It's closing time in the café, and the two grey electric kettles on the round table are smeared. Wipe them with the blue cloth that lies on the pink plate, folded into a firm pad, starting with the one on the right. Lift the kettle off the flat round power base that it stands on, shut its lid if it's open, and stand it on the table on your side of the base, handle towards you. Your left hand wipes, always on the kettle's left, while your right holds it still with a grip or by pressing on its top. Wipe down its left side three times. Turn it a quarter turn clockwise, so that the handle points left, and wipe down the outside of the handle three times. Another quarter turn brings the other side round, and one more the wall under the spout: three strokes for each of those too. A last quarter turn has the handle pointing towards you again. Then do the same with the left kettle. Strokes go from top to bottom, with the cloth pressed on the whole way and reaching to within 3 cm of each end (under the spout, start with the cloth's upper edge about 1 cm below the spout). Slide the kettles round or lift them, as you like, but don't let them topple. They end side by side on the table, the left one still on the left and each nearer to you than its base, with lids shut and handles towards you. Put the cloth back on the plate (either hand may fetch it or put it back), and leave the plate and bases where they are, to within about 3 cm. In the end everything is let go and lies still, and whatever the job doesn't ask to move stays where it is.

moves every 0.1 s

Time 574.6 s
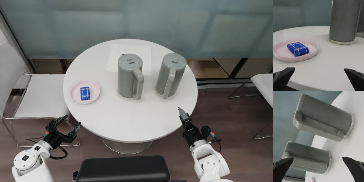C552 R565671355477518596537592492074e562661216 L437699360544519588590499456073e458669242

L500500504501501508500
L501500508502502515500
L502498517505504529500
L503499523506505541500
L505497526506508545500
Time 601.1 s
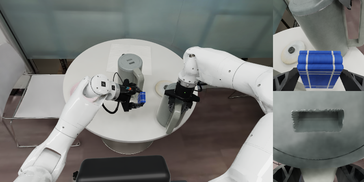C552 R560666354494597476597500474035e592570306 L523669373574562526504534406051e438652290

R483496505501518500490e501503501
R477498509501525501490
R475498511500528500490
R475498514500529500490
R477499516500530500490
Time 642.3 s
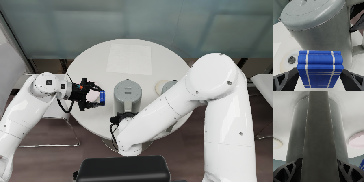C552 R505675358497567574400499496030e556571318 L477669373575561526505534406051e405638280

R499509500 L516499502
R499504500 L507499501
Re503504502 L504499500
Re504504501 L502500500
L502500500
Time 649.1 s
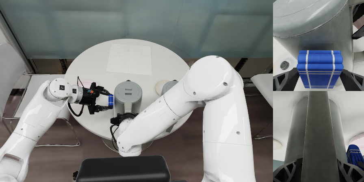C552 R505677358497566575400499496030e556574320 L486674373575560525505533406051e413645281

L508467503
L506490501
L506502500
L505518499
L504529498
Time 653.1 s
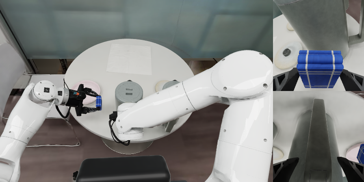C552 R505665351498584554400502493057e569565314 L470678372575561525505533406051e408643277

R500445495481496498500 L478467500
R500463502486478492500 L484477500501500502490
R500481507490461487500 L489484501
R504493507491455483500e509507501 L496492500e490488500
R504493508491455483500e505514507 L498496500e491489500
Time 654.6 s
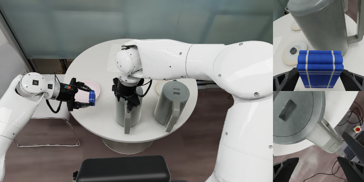C552 R500653351490599496572504431057e563556309 L464670372574562526504534406051e401636277

R529506506496428492500e491519515
R516506506495438498500e493521514
R505504505496459501500 Le496494501
R499503503497479501500 Le496493501
R498500501499492501500
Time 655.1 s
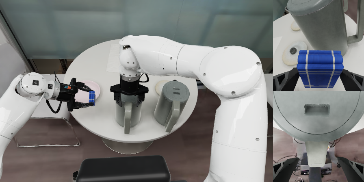C552 R506655352501599486600499500057e560563314 L464670372574562526504534406051e400634277

R498499501
R498499501
hold
hold
hold
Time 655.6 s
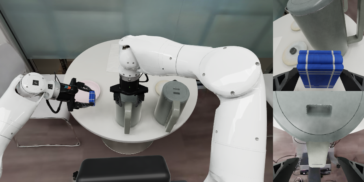C552 R505655352501599486600500501057e560563315 L464670372574562526504534406051e400634277

hold
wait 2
R500508500498501500494
R500516499496501500494
R501525497493501500500
R500527497492502500500
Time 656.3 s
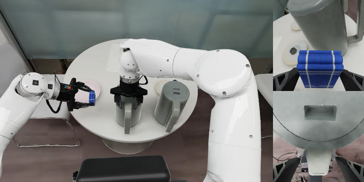C552 R505661352499598480600501499053e559567317 L464670372574562526504534406051e400634277

R501522497494502500500
R501515497497501499500
R500507499498500500460
R500503500499500500460e501506502
R500501500500500500462
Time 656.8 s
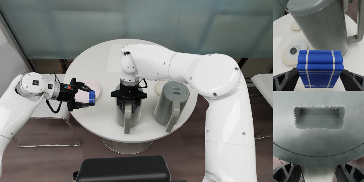C552 R505666352499597476600500498034e557572319 L464670372574562526504534406051e400634277

R501501499500500500467
R501501499500500499467
R501501500500500499467
R498499500500503500490
R496497500500505500490
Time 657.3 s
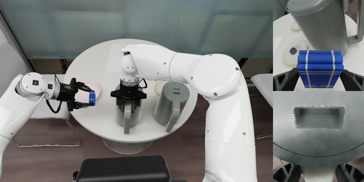C552 R505666352498597476600500495035e557572319 L464670372574562526504534406051e400634277

R490497501500512500490
R484497502500518500490
R479497506500523499490
R476497508500527499490
R475498510500529500490
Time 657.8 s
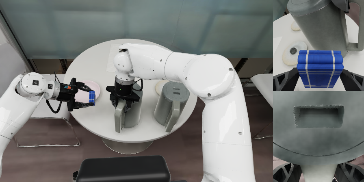C552 R495666354490597478590499456035e554573319 L464670372574562526504534406051e400634277

R477499512500529500490
R478499515500529500490
R478499516501529500490
R480498519501529501490
R481498519500529501490
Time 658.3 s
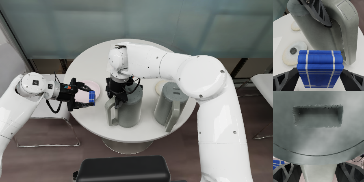C552 R486666362481597487554499416035e551574320 L464670372574562526504534406051e400634277

R483497522500530501490
R484497522500529501490
R488499521500526501490
R490500519500523502490
R493500513500515501490
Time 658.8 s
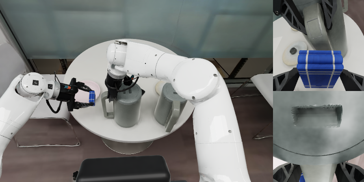C552 R480666373476597497510499400035e549578321 L464670372574562526504534406051e400634277

R497502508500509501490
R498502503500504500490
hold
hold
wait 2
L508500502
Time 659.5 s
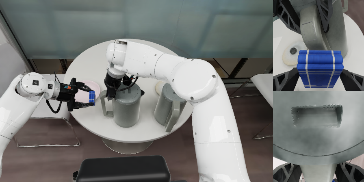C552 R479666374476597498504499400034e548578321 L464670372574562526505534406051e400634277

L519499504
L520499503
L513499501
L506504501
L505508501500500499490
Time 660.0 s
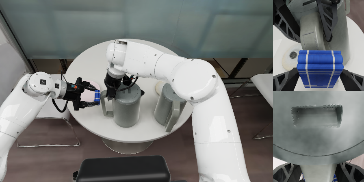C552 R479666374476597498504499400034e548578321 L470670373574562526505535406051e402635279

L505519500500500498490
L504530499500500497490
L506538498499500496490
L505540497498500496490
L503540497498500496490
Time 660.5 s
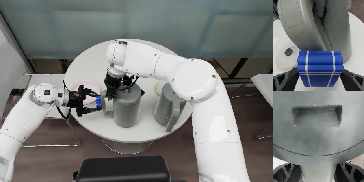C552 R480666374476597499504499400034e548578321 L471684374577557527507535407051e406640278

L503540497499500496490
L501538497499500496490
L501536497499500496490
L502528499499500497490
L502521499
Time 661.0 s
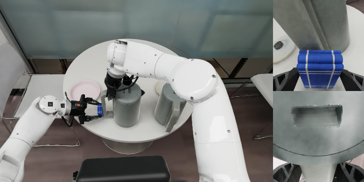C552 R480666374476597499504500400034e548578321 L471700373581553527509535407051e410644278

L494501499
L488486499499500501490
L488464500500500504490
L494448501500500506490e485489493
L499439501501500506490e487488497
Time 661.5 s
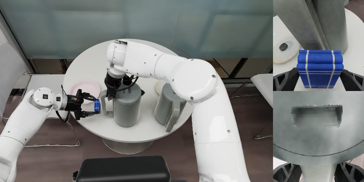C552 R480666374476597499504500400034e548578321 L468686373578558526507533406051e406641277

L503440501501500506490
L507456501501501505490
L509468502502501503490
L507491501
L505504500
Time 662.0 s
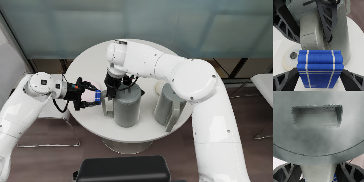C552 R480666374476597499504500400034e548578321 L471670373574562527505535406051e404637279

L505519500500500498490
L505529499499500496490
L505538497498500496490
L506539497499501496490
L505540497499501496490
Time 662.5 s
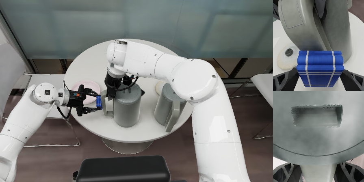C552 R480666374476597499504500400035e548578321 L471684374577557528507536407051e407642278

L507540496498500496490
L506538497498500496490
L505537497499501496490
L504528497499500497490
L504521497499500498490
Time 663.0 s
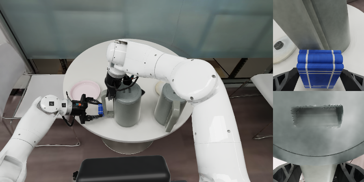C552 R480666374476597499504500400035e548578321 L472699374580553527509535407051e411646278

R499501498 L495502497
R499501498 L487488497499500501490
R499501498 L486464499499500504490
R499501498 L491449500500500506490
R499501498 L500439502502500506490e488488498
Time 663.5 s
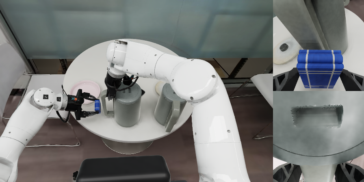C552 R480666374476597499504500400034e548578321 L468686373577558526507533406051e407642277

R499501498 L504441501501500506490e492489503
R499501498 L508455501501501504490
R499501498 L509469502501501503490
R499501498 L507490501
R499501498 L505503500
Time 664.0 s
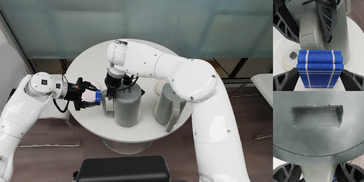C552 R480666374476597499504500400034e548578321 L471670373574562527505535406051e405639279

R499501498 L504518499500500498490
R499501498 L504529499500500497490
R499501498 L504538497499501496490
R499501498 L505539497499501496490
R499501498 L505541497498500496490
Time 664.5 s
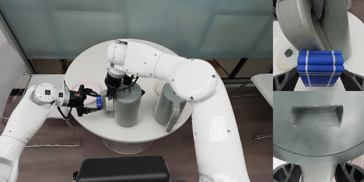C552 R480666374476597499504500400034e548578321 L472684374577557528507536407051e408643277

R499501498 L506540497498500496490
R499500498 L505538497499500496490
R499500498 L504536498499500496490
R498501498 L506528498498500497490
R498500498 L507521498499500497490
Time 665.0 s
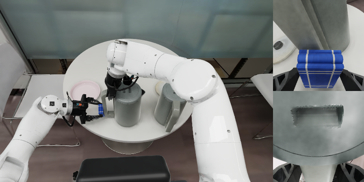C552 R480666375476597499504500400034e548579321 L472699374580553528509535407051e413647278

R499500498 L492495498500501500490
L477475495499501503490
L478476499
L491491502
L503501499
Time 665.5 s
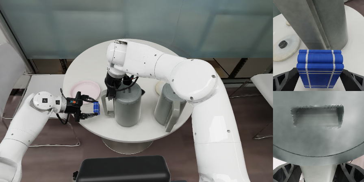C552 R480666374476597499504500400034e548579321 L467693373579555527508535407051e409645277

L504501499
L500500500
L500500500
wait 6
R499498502500503500490 L500498500
R499496504500506500490 L499496500
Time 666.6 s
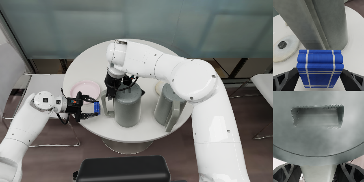C552 R480666374477597499501499400034e548579321 L467693373579555526507534406051e409645277

R499496511500514501490 L498490500
R499496518501520501490 L496486500
R503496526501526500490 L495484501
R507497532502530500490 L495484501
R511497533502532500490 L496483501
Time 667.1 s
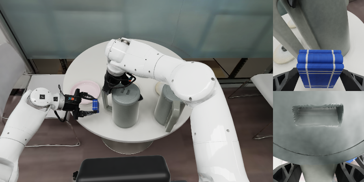C552 R480666383478597509460499408034e548582322 L466687373579555526507534406051e407643277

R514497530501533500490e498505501 L496482500
R517497529501533500490e491493498 L497479500501500501490
R520497526501532499490 L497476500501500502490
R526497524502533498490 L503473500500500504490
R529497523502533498490 L507472500500500505490
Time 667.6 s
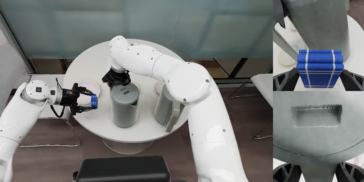C552 R487666394486597519416498446035e546582322 L466676372577558526507534406051e405640277

R531497519501533498490e497493498 L518476501501501504490
R532496516501533498490e496493498 L526483501500501503490
R529497512501528498490 L532489500
R527498509501525498490 L532492501
R521499506501517498490 L524496501
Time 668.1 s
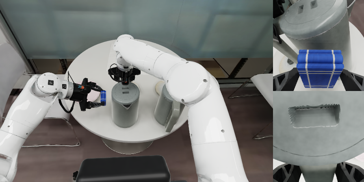C552 R499666399497597523400499494035e546581321 L478670373575561526505533406051e407640280

R516500504501510498490 L516497501
R511500504501505499490 L507498501
R509500503 L503499500
R507500502
R507500502
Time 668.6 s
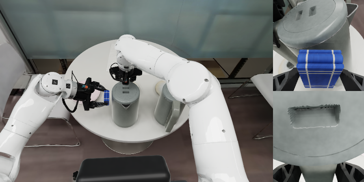C552 R501666399499597524400498500035e546580321 L481669373575561526505534406051e408640281

R507500502
R507500502
R507500502
R507500502
R507500502 L500500502
R507500502 L502499504
R507500502 L506499504
R507500502 L508499502
R507500502 L507504501
R507500502 L505507501
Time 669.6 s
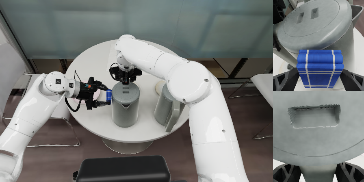C552 R501666399499597524400498501035e546580321 L484669374575561526505534406051e410641282

R507500502 L504519500500500499490
R506500502 L504529499
R506500502 L502538497499500498490
R505500502 L502538497
R505500502 L502526497
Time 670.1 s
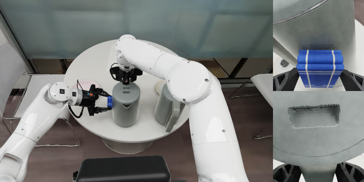C552 R501666400499597524400499500035e547580321 L484683375576559527506535406051e412645281

R504500501 L501524498499500498490
R504500501 L501530500
R504500501 L502526498
R504500501 L503523498499500499490
R503500501 L503526500500501498490
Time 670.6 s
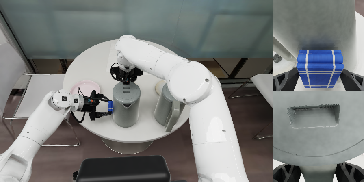C552 R502666400499597524400499501035e547580321 L484695375577557527506535407051e415647280

R503500501 L504527498
R503500501 L506521498
R502500501 L499500498
L490485497
L489462499500500501490
